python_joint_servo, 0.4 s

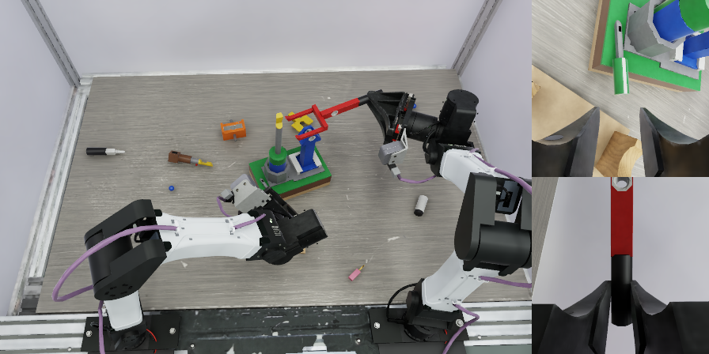R joints -10 94 52 30 -75 -105, 432 -225 240, 42 91 -5, -3 7 100, 18. L joints -70 102 65 -33 -58 -102, 246 -8 94, 85 12 -51, 40 -77 49, 36. Camera -182 16 959, 51 -1 -86, -3 -100 -1
right.servo_j([-0.177, 1.644, 0.907, 0.527, -1.307, -1.832])
right.gripper.move(0.018)
left.servo_j([-1.229, 1.787, 1.128, -0.576, -1.006, -1.783])
left.gripper.move(0.036)

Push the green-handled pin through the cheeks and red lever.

right.gripper.move(0.004)
left.servo_j([-1.237, 1.758, 1.012, -0.398, -1.078, -1.976])
